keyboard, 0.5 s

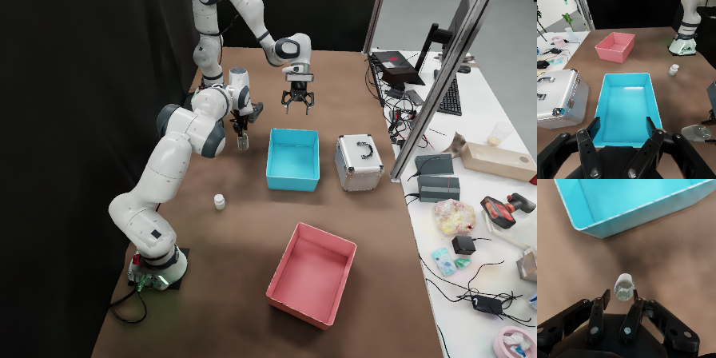R -132 1069 1161, -1 100 0, -40 0 -92, 50. L 133 937 1134, -6 71 -70, -100 0 9, 88. Camera 1180, 0 78 62, 100 0 0

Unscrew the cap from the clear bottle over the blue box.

-
